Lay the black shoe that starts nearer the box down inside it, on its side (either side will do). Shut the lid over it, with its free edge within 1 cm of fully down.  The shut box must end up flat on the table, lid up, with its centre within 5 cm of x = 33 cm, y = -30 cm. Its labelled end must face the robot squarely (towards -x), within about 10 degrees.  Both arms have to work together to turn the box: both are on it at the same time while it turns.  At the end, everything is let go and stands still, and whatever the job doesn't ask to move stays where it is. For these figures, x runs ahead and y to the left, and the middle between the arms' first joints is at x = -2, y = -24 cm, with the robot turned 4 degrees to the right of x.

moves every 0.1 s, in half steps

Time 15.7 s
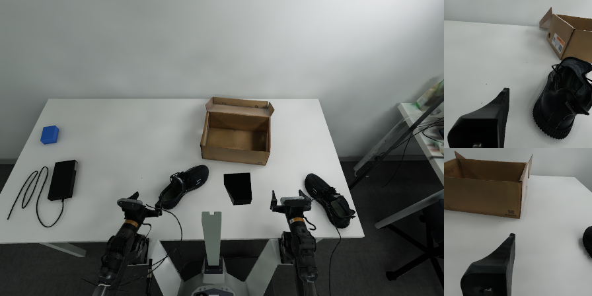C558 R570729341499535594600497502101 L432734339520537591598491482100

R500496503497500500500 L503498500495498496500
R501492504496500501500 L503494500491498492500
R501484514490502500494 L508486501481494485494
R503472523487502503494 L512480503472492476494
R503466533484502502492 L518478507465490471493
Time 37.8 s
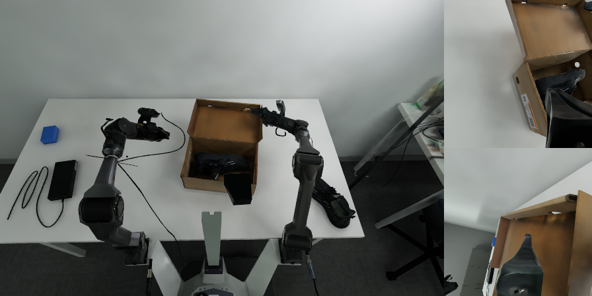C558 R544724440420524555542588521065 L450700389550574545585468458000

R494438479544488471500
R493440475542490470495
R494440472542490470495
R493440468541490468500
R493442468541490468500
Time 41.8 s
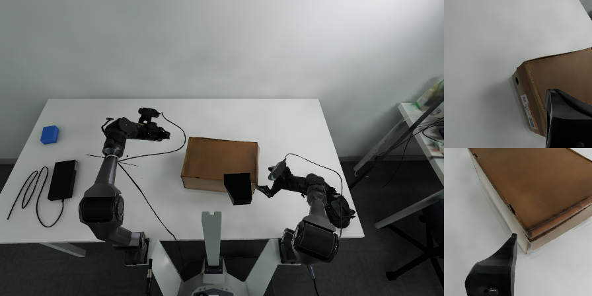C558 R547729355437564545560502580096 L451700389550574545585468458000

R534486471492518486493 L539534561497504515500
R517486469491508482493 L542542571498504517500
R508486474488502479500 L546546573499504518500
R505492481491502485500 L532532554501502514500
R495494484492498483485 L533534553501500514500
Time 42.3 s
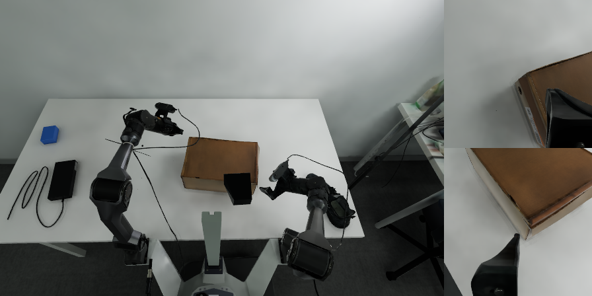C558 R551725350448573545564499576087 L460708400544581540586475455000

R485494487494496482485 L537536557502502516500
R479490486494494479492 L549542566502502516500
R489492493497498482500 L535534551503502513500
R492492496499500483484 L536536550503500513500
R488490494501498482484 L542540554504500515500
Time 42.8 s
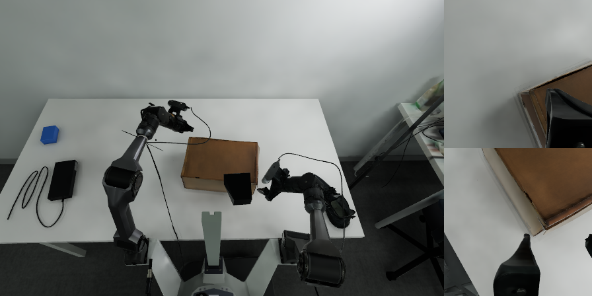C558 R546724347452579538559497581068 L467715408538584538587482453000

R482488493502496480492 L552548561505502516500
R490488497503498485500 L538538546504502512500
R492490499505500486484 L539540543505502514500
R488488497503498485484 L542542548508500514500
R482488496505496484492 L552548551508500517500
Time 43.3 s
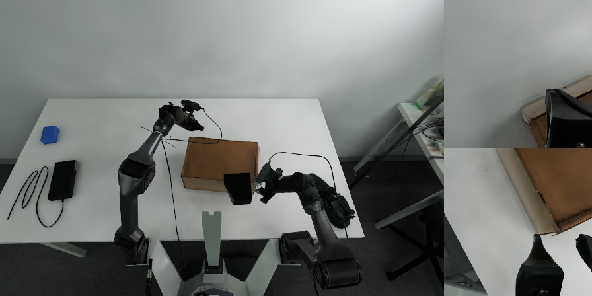C558 R541723343458584533552492585045 L476724416531587538587490452000

R476490498507496479484 L548548546507500515500
R470492500508496478484 L541540539507500512500
R465502510510496474476 L523524523505500509500
R465512517510498474484 L510512513504500505500
R473512521510500480492 L503504508
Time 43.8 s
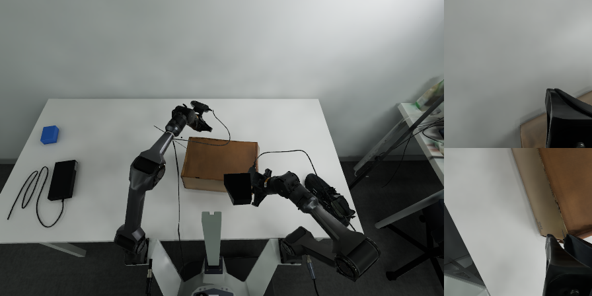C558 R534723341471590532542482589015 L483731422526588540587497451000

R479514522511502484485 L502502506
R480514520509500488486 L502502506
R480512520510500490500 L502502506
R480510520509500493500 L502502506
R482508519508502494500 L504502505
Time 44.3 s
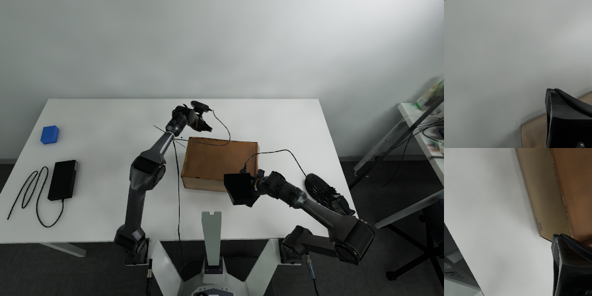C558 R530728342480592533538476589000 L483731422525588540587497451000

R482506519508500494500 L504500505
R485502517508500497500 L502498503
R487504515508500497500
R487506515509500498500
R489502516507502499500
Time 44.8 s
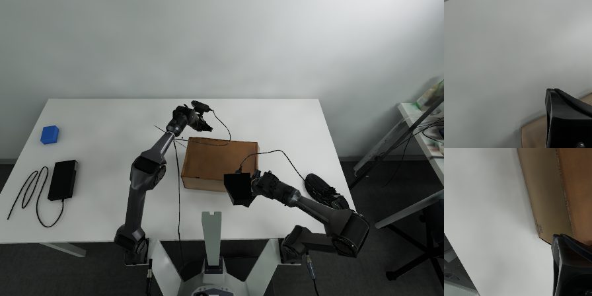C558 R529730343484593534536473589000 L483732423525588541587498451000

R491498515507502502500
R494498512
R494496512
R494498512
R494498512
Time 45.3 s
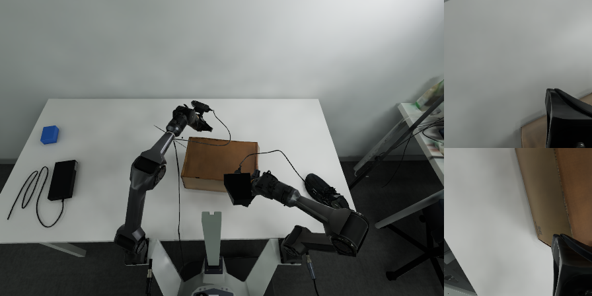C558 R528730344484592536536472589000 L483732423525588541587498451000

R495498509
R498500504
hold
hold
hold
